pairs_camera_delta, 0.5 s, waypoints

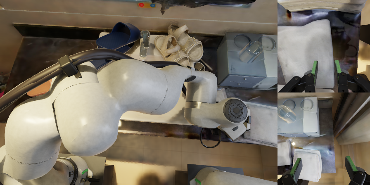R 677 -36 581, 4 -16 99, 100 8 -3, 91. L 330 121 877, 17 20 96, -9 98 -19, 39. Camera 946, -2 -34 -94

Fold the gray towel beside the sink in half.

L: position x=+5 y=+16 z=+33 rotation rx=-0.5 ry=+1.4 rz=-1.7 grip=+1
